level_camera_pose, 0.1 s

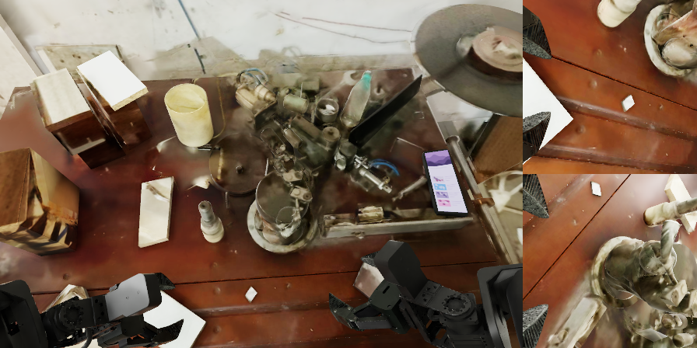R 159 661 154, -44 77 46, 72 0 69, 95. L -168 690 104, 45 86 25, 36 8 -93, 62. Camera 743, 0 86 51, 100 0 0
R540665289456577546572500569095 L458672276545586525536508407062

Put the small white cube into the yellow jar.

L473672278543583536559505419054
